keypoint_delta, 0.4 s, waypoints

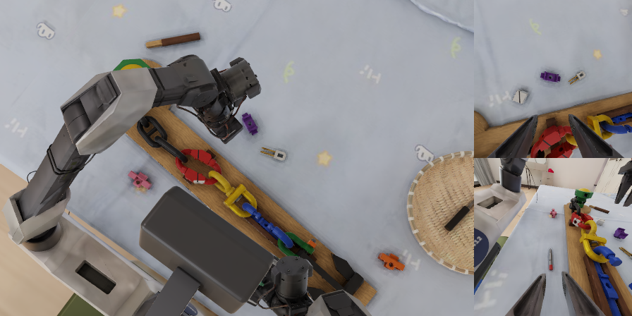R 13 1122 -13, -52 69 50, 59 -13 80, 22. L -27 1070 267, 17 98 -7, 64 -16 -76, 43. Camera 1190, 0 98 18, 100 0 0

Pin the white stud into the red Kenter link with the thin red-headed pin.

R499507499502503498496504492 L489536552437514495480495534
